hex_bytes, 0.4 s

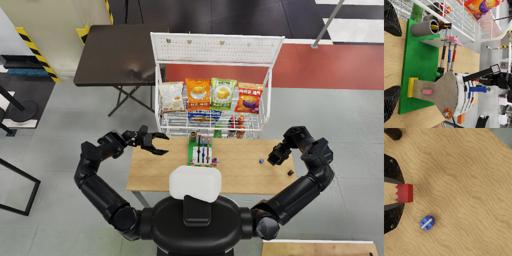R 508 1298 528, 0 100 0, -68 0 73, 29. L -122 1209 587, 88 47 5, 5 0 -100, 80. Camera 1347, 1 86 50, 100 -1 0

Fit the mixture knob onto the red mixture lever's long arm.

9579426745E678C63AFFF800800800800800800251
